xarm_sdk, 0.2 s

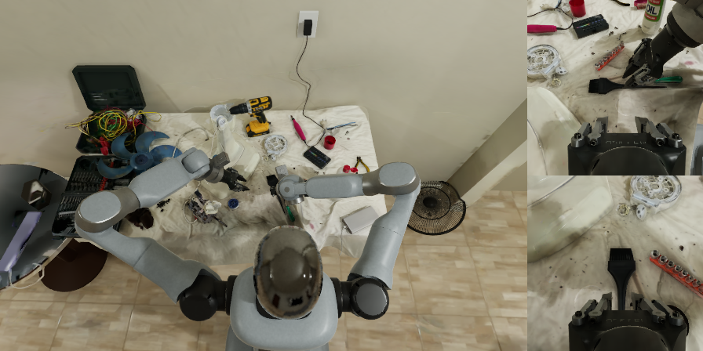R 505 11 32, 45 15 -88, 32 -95 0, 29. L 474 137 131, 19 -54 -82, -94 -34 1, 42. Camera -160 33 1273, 51 3 -86, 2 -100 -2
right.set_servo_cartesian([504.6, 10.5, 32.0, 179.9, -28.1, 19.0])
right.set_gripper_position(242)
left.set_servo_cartesian([473.7, 137.1, 130.8, 179.6, -35.0, -70.0])
left.set_gripper_position(352)

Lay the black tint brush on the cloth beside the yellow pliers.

right.set_servo_cartesian([506.4, 10.8, 27.3, 180.0, -28.0, 18.7])
right.set_gripper_position(237)
left.set_servo_cartesian([473.7, 137.1, 130.7, 179.6, -35.0, -70.1])
left.set_gripper_position(349)
